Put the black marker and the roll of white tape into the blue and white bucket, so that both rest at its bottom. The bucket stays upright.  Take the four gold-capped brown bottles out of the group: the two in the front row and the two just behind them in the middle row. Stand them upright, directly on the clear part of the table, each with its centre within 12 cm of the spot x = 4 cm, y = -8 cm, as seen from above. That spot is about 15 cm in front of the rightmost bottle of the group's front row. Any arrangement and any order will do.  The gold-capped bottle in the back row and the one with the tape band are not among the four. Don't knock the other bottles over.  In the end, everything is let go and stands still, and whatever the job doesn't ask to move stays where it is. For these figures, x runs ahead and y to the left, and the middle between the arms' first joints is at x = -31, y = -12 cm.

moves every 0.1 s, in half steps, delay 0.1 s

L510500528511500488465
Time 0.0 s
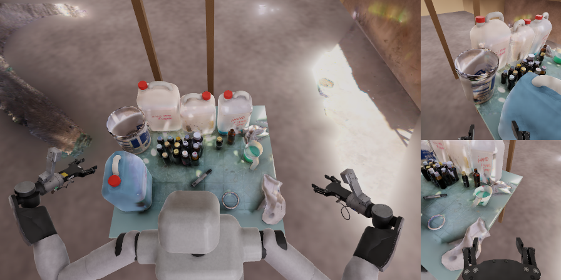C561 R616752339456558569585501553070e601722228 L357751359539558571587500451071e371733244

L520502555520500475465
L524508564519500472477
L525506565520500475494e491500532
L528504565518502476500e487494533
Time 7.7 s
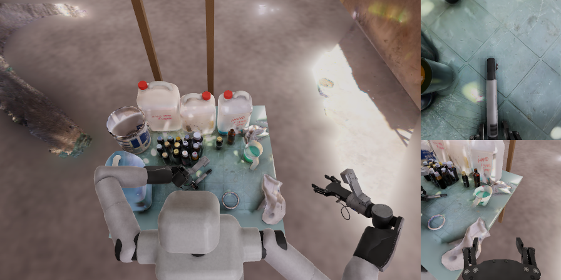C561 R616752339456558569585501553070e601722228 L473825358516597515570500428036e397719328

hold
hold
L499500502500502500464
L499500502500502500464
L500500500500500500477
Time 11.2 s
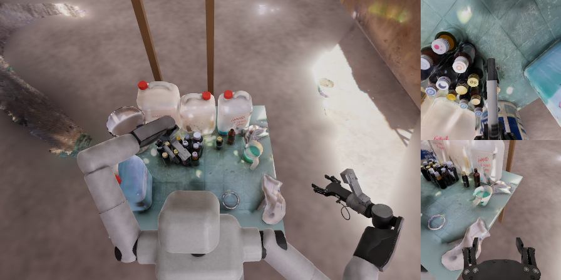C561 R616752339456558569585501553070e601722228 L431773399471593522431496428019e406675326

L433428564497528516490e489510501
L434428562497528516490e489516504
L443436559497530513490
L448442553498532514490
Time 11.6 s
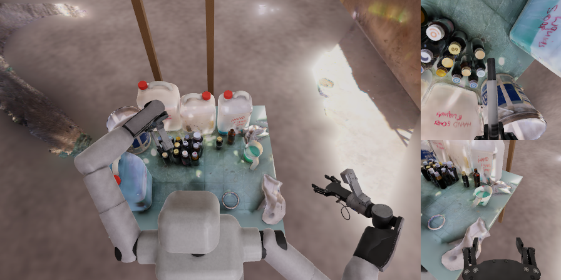C561 R616752339456558569585501553070e601722228 L417758411465590526418484445019e405675326

L452446551500532516490
L456452544501532517490
L464458538502532515490e484510497
L471464530504534514490e471514493
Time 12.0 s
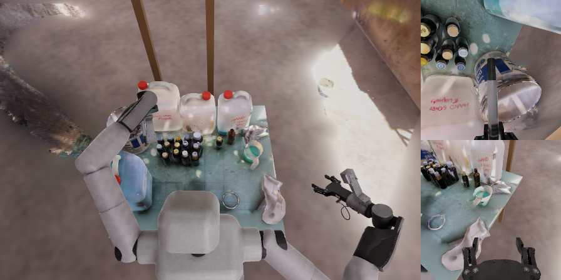C561 R616752339456558569585501553070e601722228 L407747421462586534410473467019e405675326

L478474528505534510490
L484482521504534511490
L485482517505534512490
L491484513506536511490
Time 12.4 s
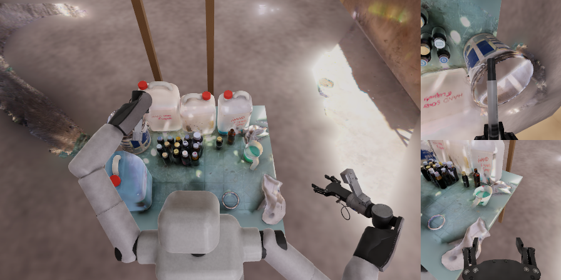C561 R616752339456558569585501553070e601722228 L402742427463580547407464489019e400677323

L494488510508536509490
L498492506508534509490
L500494506511534509490
L502498501506520505490
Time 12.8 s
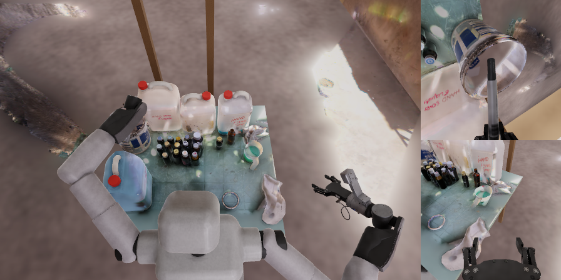C561 R616752339456558569585501553070e601722228 L400739430471574560411456510019e393677319

L501502496
L504500498
Le494506500
hold
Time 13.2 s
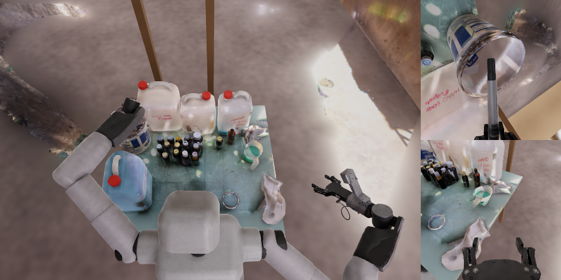C561 R616752339456558569585501553070e601722228 L400739430473573563412455514019e390677316

L503502500
hold
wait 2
L491526511498496490490
L482550524496490480490
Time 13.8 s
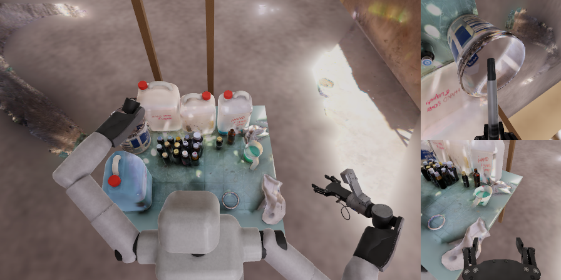C561 R616752339456558569585501553070e601722228 L400740431474574563411456515019e390678317

L470564525494486479490
L472566523493488481490
L471566517495490482490
L471566515496492486490
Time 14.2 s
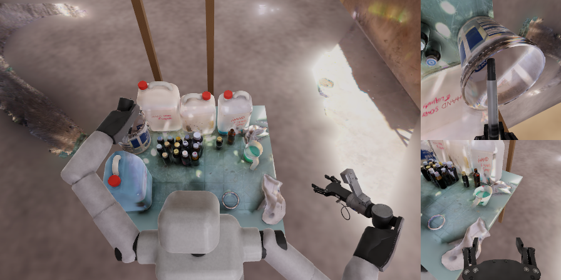C561 R616752339456558569585501553070e601722228 L396752435481579558405470509019e392685321

L471568509496492486490
L469568508496494489490
L468570503496494489490
L467570501498494490490
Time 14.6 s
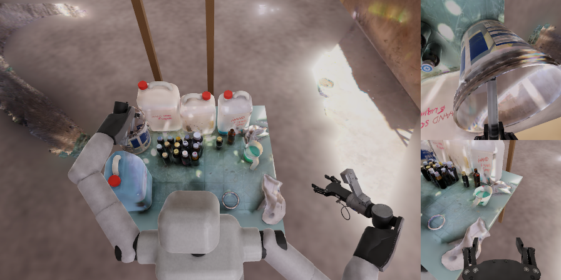C561 R616752339456558569585501553070e601722228 L391765437486582555402480506019e392692324

L467570498497496492490
L467572495497498492490
L466570496497498495490e502550507
L468568493497498495490
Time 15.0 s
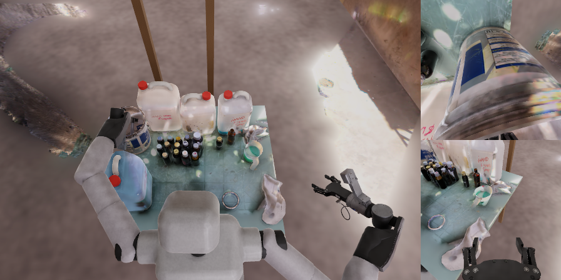C561 R616752339456558569585501553070e601722228 L385779437491584553401486505019e393699326

L484544497498496493490
L484534497
L487530499500500497490
L486534495
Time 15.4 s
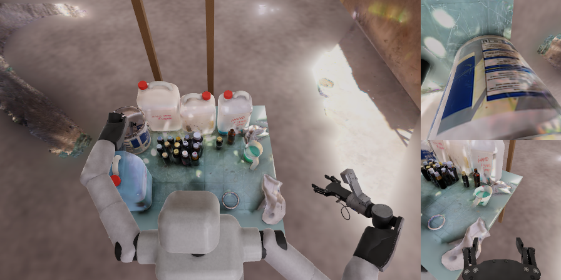C561 R616752339456558569585501553070e601722228 L381788436493585552401490503019e394706327

L487524497
L490520496
L490518499500500497490
L490516499
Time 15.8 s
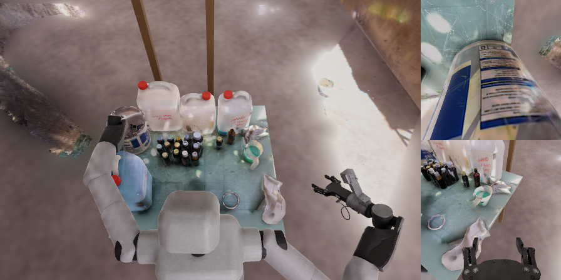C561 R616752339456558569585501553070e601722228 L379793435494585552400491504019e395709328

L490514499
L493512499
L491514498
L491512498
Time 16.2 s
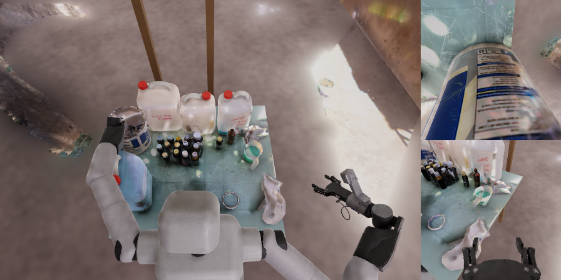C561 R616752339456558569585501553070e601722228 L378796435495585552400492504019e396711329

L494510498
L497504500
hold
hold
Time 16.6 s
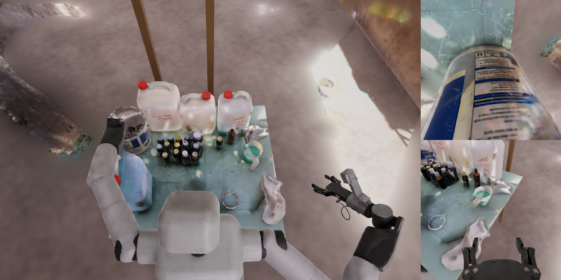C561 R616752339456558569585501553070e601722228 L377797435495585552400492504019e396712329

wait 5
L500500500498500499514
L500500500498500499514
L498500499500500500512
hold
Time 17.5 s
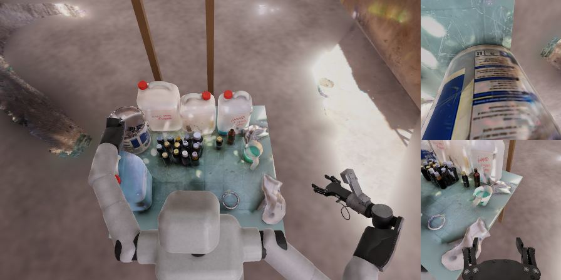C561 R616752339456558569585501553070e601722228 L377797435495586552400492504030e396713329

hold
L500496503
hold
L513468498497496497500
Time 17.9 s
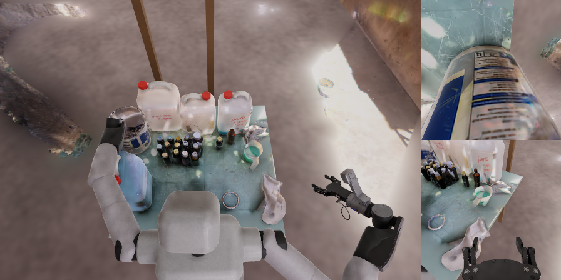C561 R616752339456558569585501553070e601722228 L377797435495585552400492504031e396712329

L525436493495494496500
L539402495495492493500
L545392489494490492500
L554392487495492488500
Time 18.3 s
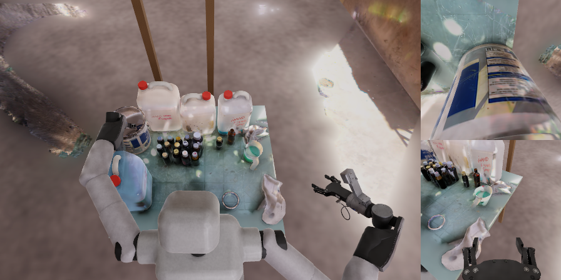C561 R616752339456558569585501553070e601722228 L382785432494588547400494498031e393704327

L560396481495492488500
L566410473495490485500
L576418468495490482500
L567444463496490483500
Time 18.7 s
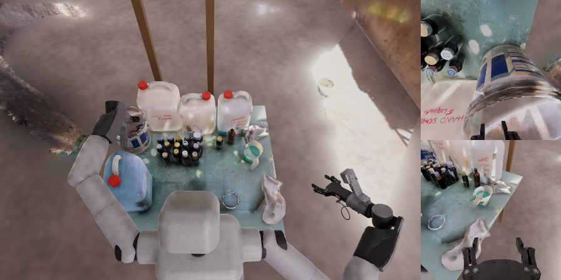C561 R616752339456558569585501553070e601722228 L394766427499591542401504490031e389695322

L562462466498492485500
L557482462495494485500
L558486461495494485500
L558494461491492486500
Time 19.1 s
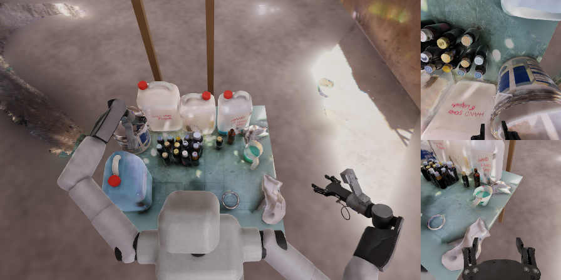C561 R616752339456558569585501553070e601722228 L407759419508592539403515483031e385691318

L557498460486492488500
L558502461484494488500
L560504462482494487500
L558508461478492489500
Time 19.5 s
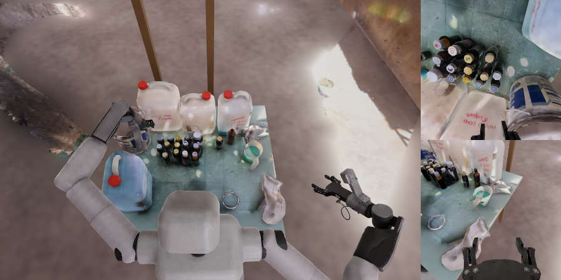C561 R616752339456558569585501553070e601722228 L419759411515594529406523475031e385688317

L558510461477494490500e515504516
L557510462477494490500e518504519
L559512464474492487500
L556516464472494489500
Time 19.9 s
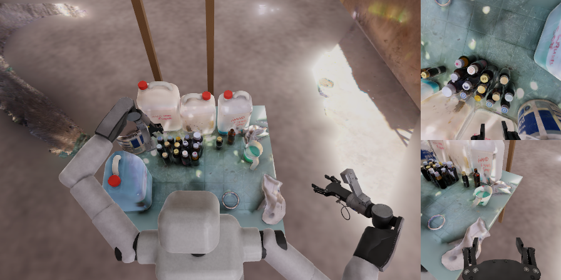C561 R616752339456558569585501553070e601722228 L432760402523596514410526466031e388688320

L556520464472494489500
L554522463471494490500
L554522463471494490500e541494526
L556524464473494492500e541494526
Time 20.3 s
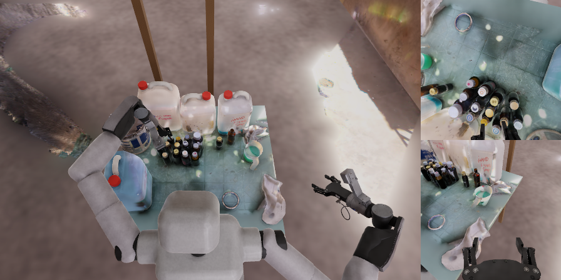C561 R616752339456558569585501553070e601722228 L444763394532595495414526456031e394689325

L549524466474494496500
L553526467474494493500
L555530465475492492500
L556532467480492493500e526508515
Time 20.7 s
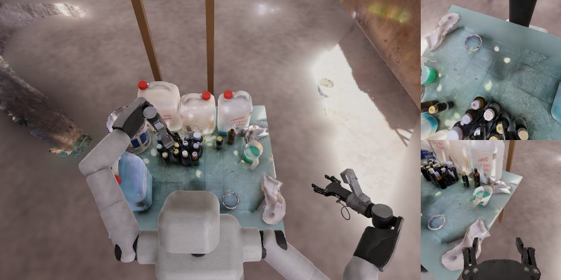C561 R616752339456558569585501553070e601722228 L455768387538590479418522448031e401690330

L557530465480494493500e528504514
L553534464483494495500
L553536464483492495500
L554536463483492495500
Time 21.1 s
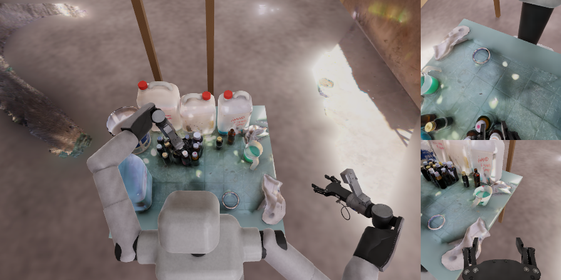C561 R616752339456558569585501553070e601722228 L467773381544585470422519440031e406692332

L559536464484492494500
L557534465484492494500
L556536464484494494500
L559536464487492494500
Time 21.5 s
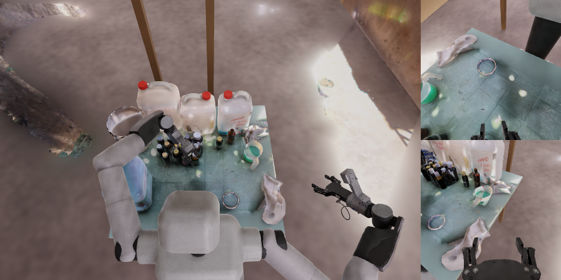C561 R616752339456558569585501553070e601722228 L478780374549579464427515434031e408696334

L559536464488492495500
L556536464488492495500
L557538465487492497500
L556538464487492497500
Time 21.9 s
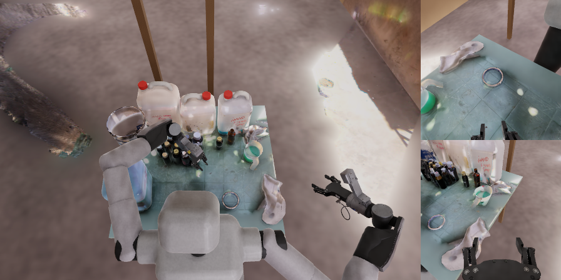C561 R616752339456558569585501553070e601722228 L489787368555574461432512428031e411701336

L557538465488492495500
L555538465490492496500
L557538465490492496500
L557538465490492496500e513544503
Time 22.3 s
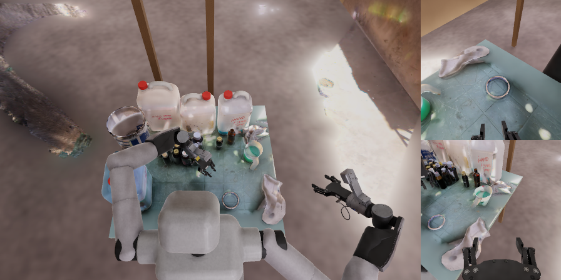C561 R616752339456558569585501553070e601722228 L500794363559570460437509423031e415706337

L557540465490492496500e513548501
L559538464491492495500
L557538465493492496500
L556538467491490498500
